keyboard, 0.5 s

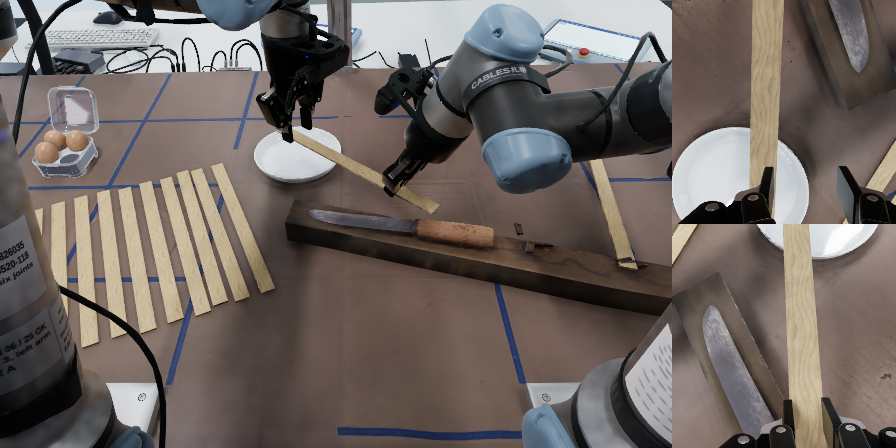R 82 492 568, -31 91 28, 67 1 74, 23. L -81 450 670, 0 100 0, -63 0 -78, 45. Camera 601, -2 71 70, 100 3 0

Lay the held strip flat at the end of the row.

R> d1 x23 L> a1
